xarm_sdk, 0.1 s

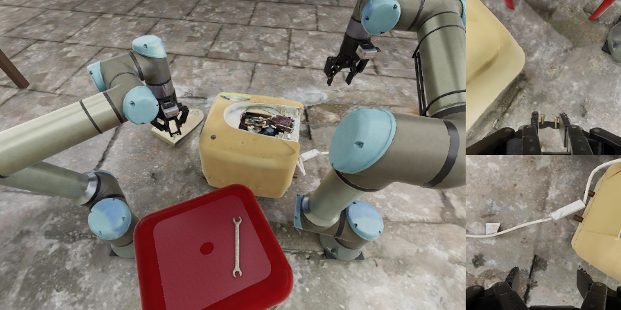R 451 -377 399, -1 0 -100, -17 99 0, 70. L 290 224 301, -3 -1 -100, -48 88 1, 27. Camera -271 1 888, 61 1 -79, 1 -100 -1
right.set_servo_cartesian([450.7, -377.0, 399.2, 179.8, -0.4, -170.4])
right.set_gripper_position(682)
left.set_servo_cartesian([289.6, 224.3, 300.9, 179.5, -1.9, -151.1])
left.set_gripper_position(264)

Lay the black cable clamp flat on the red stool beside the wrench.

right.set_servo_cartesian([450.6, -376.7, 399.2, 179.8, -0.4, -170.4])
right.set_gripper_position(681)
left.set_servo_cartesian([238.6, 218.7, 337.9, 180.0, -0.8, -159.2])
left.set_gripper_position(0)
